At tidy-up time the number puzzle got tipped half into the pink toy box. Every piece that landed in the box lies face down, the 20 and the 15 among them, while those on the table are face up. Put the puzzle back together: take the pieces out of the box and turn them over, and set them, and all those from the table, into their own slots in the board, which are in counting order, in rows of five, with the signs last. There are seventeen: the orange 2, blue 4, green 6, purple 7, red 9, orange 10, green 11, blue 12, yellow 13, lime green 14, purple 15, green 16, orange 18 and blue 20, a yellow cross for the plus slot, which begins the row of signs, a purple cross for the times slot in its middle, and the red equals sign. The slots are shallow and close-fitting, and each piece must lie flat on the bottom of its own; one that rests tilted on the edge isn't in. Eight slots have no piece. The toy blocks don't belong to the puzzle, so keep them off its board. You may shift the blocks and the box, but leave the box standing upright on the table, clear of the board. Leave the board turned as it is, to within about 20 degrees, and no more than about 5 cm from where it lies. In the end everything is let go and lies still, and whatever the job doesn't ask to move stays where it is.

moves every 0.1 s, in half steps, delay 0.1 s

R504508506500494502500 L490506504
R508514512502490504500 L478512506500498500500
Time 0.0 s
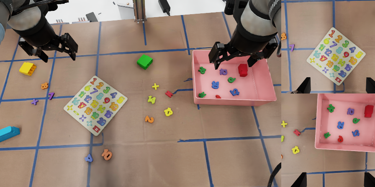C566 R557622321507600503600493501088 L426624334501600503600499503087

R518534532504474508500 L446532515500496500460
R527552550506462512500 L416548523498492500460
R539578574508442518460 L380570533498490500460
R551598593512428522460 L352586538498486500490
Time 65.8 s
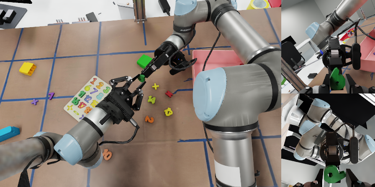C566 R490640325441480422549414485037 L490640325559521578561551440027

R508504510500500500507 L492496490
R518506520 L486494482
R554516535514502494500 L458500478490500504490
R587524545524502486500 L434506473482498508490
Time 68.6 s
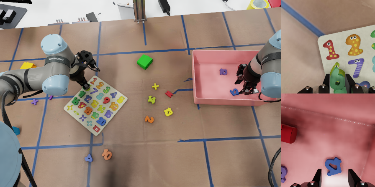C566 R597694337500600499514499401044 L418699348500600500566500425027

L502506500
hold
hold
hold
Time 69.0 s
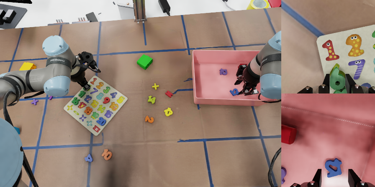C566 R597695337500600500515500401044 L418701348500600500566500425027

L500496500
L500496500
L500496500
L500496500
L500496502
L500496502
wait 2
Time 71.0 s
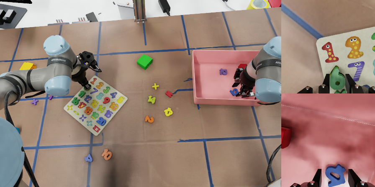C566 R597702337500600500514500401044 L419701348500600500566500425027

R498506498500500500460 L500508500
R498504498500500500460 L500508498
L500508498
R498502498500500500463 L500506500
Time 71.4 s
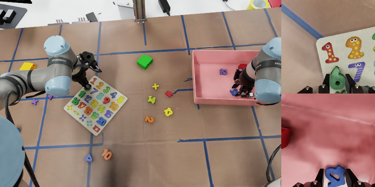C566 R597703337500600500514500401035 L419701348500600500566500425027

R498500498500500500468 L500506500
R498500498498500500469 L500504498
R498500498498500500468
hold
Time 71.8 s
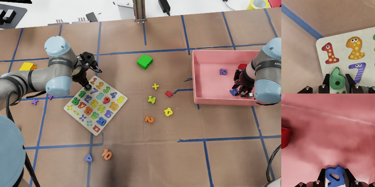C566 R597703337500600500514500401032 L419702348500600500566500425027

hold
hold
hold
R500486500 L500500500498500500514
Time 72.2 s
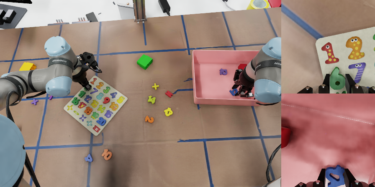C566 R597703337500600500514500401032 L419702348500600500566500425027

R500472500 L500500500498500500507
R476438498490506508490 L500500500498500500507
R454406499482512514490 L500498500500500500507
R412384497464524526490 L500484500
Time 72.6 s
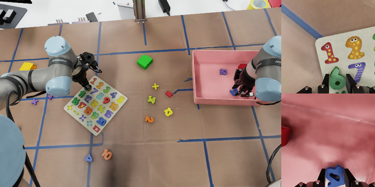C566 R596700337499600498514498401032 L419702348500600500566500425033

R378372495450532533490 L502470500
R350372492436538539490 L516432492510500494514
R332374490426542541490 L532396482518500488514
R320382488418544539490 L562366463532500474514
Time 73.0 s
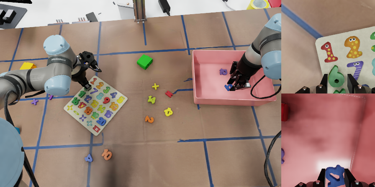C566 R583687336485597480503481402032 L420699348501600501566500425034

R314386488412544539490 L589350445546500465514
R310390490408542535490 L611344433559500455500
R308394490404540533490 L625344421567500451500
R308398490402536529490 L635348416571500445500
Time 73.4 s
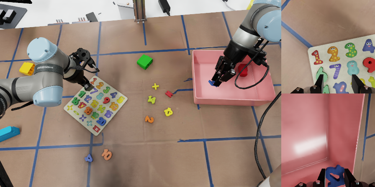C566 R564676335466583456494451413032 L427685343511598514566503425048

R308400492400532527490 L641352410575500443500
R308402490398528525490 L645358406577500441500
R308402490396524523490 L647360404577500441500
R306402488396520521490 L649364406577500441500
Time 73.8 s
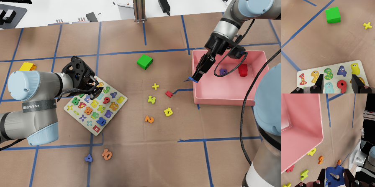C566 R538663333448550431491416446032 L446665332535582545569510428048

R306402486394514519490 L651366406577500441500
R308404482398510517490 L653372414573500443500
R310406478400504517490 L651378420571502445500
R328418470416502513490 L643398442561502451500
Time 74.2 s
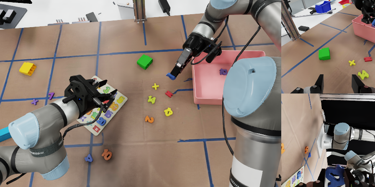C566 R515651331440512421497401487032 L464650323551553567572516433048

R344428462430500511490 L636414462554502457500
R382446461452500507490 L610442483540502468500
R412460461470500506490 L584466503526502478500
R446474471482500502490 L554482509516502486500
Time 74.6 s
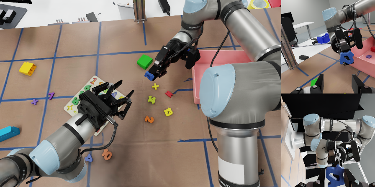C566 R498643328440486421502401516032 L479640318558529576575518436048

R468484482492500502490 L532492508508500492500
R484492490 L516494504
R492494496 L508496502
R496494498 L502496500
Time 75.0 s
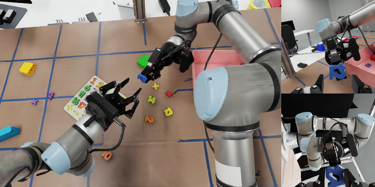C566 R491641324441480422503403523032 L485638319560521577575517437048

R498496500
R498496500
hold
hold
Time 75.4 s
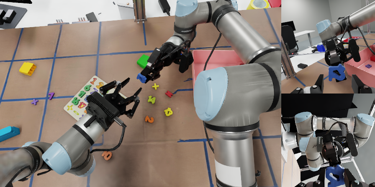C566 R491640324440479422503403524032 L485638319560521577576517437048

hold
L512504514
L522508526498500498500
L530512536
L534514542
L528512534
L520510526
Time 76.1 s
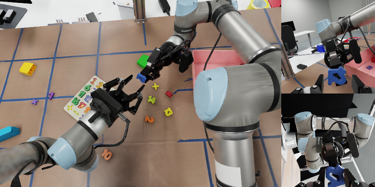C566 R491640324440479422503403523032 L488638323560520577576517437048

L512508516
L508506508
L504504504498500500460
L502502502498500500460
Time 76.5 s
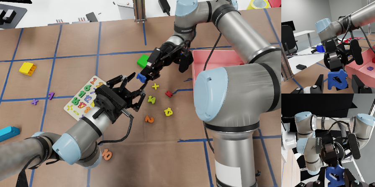C566 R491640324440479422503403523032 L490639325560520577576516437048

L500502500500500500460
hold
L500500500500500500464
L500500500500500500467
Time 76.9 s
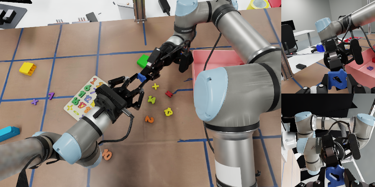C566 R491640324440479422503403523032 L490639325560521577576516437033

L500500500500500500467
R500500500498500500514 L500500500500500500467
R502500500498500500507
R502500500500500500507
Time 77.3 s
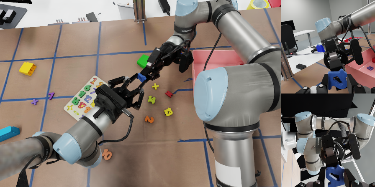C566 R491640324440479422503403523032 L490639325560521577576516437033

R502500500500500500507
R510504510500500500507 L494498492
R518506520 L488496484
R546516539518502504510 L468498474490498496490
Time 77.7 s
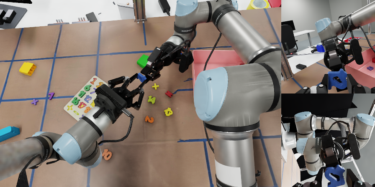C566 R491640324440479422503403523039 L490640325560521577576516437033

R569524555534504508510 L448500467480496494490
R601536563562504515510 L424512473458490490490
R623544569584504523510 L404524479438484485490
R639546570604500527505 L392536491422476481490
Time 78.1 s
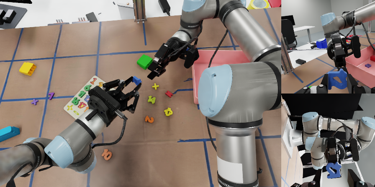C566 R498643330440487421507401511046 L485640322559526576577509437033

R647544570616496529500 L386544499412470479490
R649546566620488531500 L382552507406462479490
R651546564624480531500 L382556511402456481490
R651546562624470529500 L382556515402450483490
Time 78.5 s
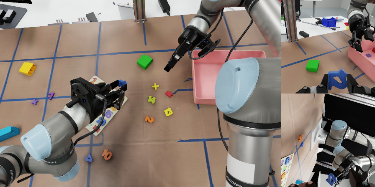C566 R513648337440512421517405473049 L473644322555544571583486445033

R651544560624462527500 L382558519402444485490
R649544560622452525500 L384558521406438489490
R649542558620446521500 L384558523408434493490
R649544558616436517500 L384562525410430497490
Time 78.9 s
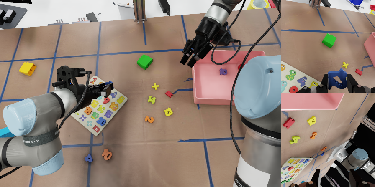C566 R533654345447548430537439430048 L457653325543570556590461480033

R649544556612430513500 L384564525414426501490
R649548556608424507500 L386574525418422507490
R649552556604418503500 L386580525422420511490
R647558556600414497500 L388592525426420515490
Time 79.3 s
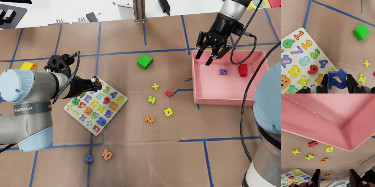C566 R551660351460575447561478424048 L444661328529588538589461522033

R647564556594410491500 L390602525432420519490
R645576554588406485500 L398618523438424521490
R643586554582404479500 L404632523446428523490
R633606548572410475500 L420640519456440521490
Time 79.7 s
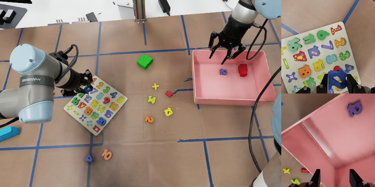C566 R569668358478593470585504448048 L431673332513598517578479559033

R624622543564414473500 L436646515466450520490
R598626535548432475500 L456634509476464514490
R574626525536448478500 L470622506484476510490
R548604517522466486500 L482594504492486506490
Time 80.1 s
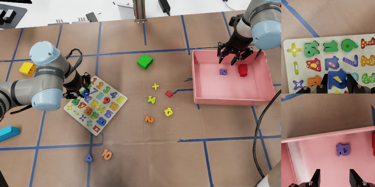C566 R583682363494600492598504482048 L423689333503600503563496577033

R530586508514480492500 L490570502496492504490
R516558504506490496500 L494546500
R510536502504494498500 L496528498
R504520500 L498516498
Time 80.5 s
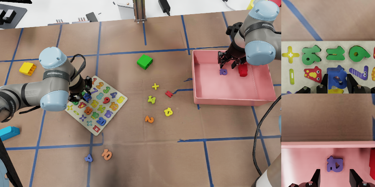C566 R588693365499600499600501493048 L421699334501600501560499580033

R504510500 L500508498
R502506500 L500504498
hold
hold
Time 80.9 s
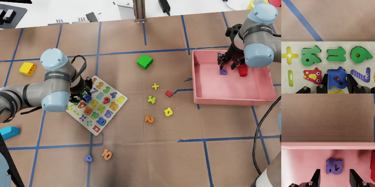C566 R588695365499600500600501494048 L421700334501600500560499580033

hold
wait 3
R500516500 L500504500
R500534502 L498508498500502500490
R500546502 L498510498
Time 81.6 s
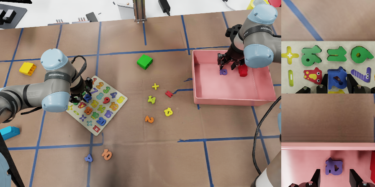C566 R588695365500600500600500494048 L421700334501600500560499580033

R500554500 L498510500
R500544500 L498508500
R500534500 L498506500
R500520500 L498504500
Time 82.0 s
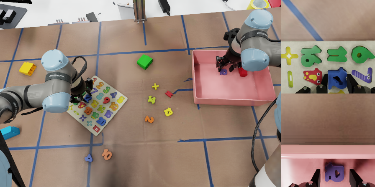C566 R588701365500600500600500494048 L421701334501600500560499580033

R500510500
R500504500500502500460 L498504500
R500502500500502500460
R500500500500502500460 L500504500
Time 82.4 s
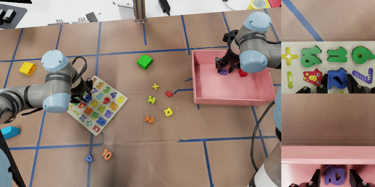C566 R588703365500600500600500494048 L421702334501600500560499580033

hold
R500500500500500500460
R500498500500500500467
R500498500500500500467
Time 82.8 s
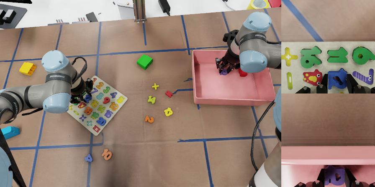C566 R588703365500600500600500493033 L421702334501600500560499580033

R500498500500500500468
R500486500 L502500500500500500514
R500472500 L502500500500500500506
R478438492490500506490 L500500500500500500506
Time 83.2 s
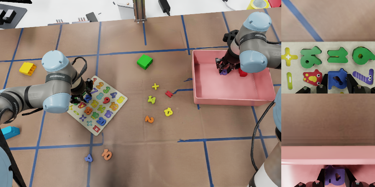C566 R588703365500600500600500493033 L421702334501600500560499580033

R458408488482498514490 L500498500500502500506
R420386473466498528490 L500484500500502500505
R384374463454496539490 L502470500
R357372452441496547490 L516432494508506494505
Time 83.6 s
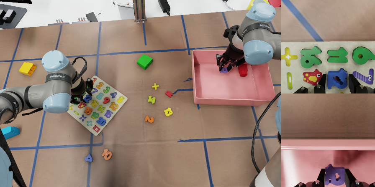C566 R584694363494600492600505493033 L421702333501600500561500580038

R339374446435494553490 L532396490518510488505
R329380442429494559490 L564368477534522476505
R323388438427494561490 L588352465548530469505
R319392438425496563490 L611346455564538463500
